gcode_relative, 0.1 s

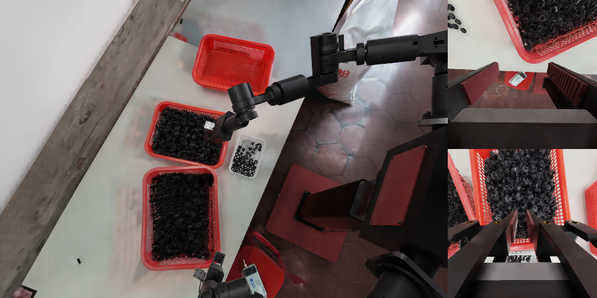R 622 17 145, 39 4 -92, 11 -99 0, 17. L 389 464 184, 4 -1 -100, 4 -100 2, 86. Camera 424 292 1245, 10 -22 -97, -91 -42 0

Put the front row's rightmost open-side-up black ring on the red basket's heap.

T1 G91 G1 X4.3 Y0.9 Z-1.3 A0.0 B-0.6 C0.1 S11.6
